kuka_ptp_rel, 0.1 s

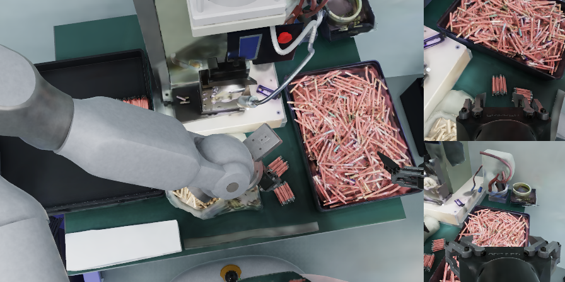R joints -120 72 70 135 19 -31 -38, 303 -332 169, 78 24 -57, 29 -96 0, 102. L joints 153 73 -79 -114 -116 17 -30, 313 -92 60, 15 -40 -90, -89 -46 5, 52. Camera 100 65 1012, 29 -5 -95, -16 -99 0

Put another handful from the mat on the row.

L: PTP_REL {A1 0.28, A2 0.20, A3 0.05, A4 0.36, A5 0.14, A6 -0.05, A7 0.11}
L: GRIP(51.4)
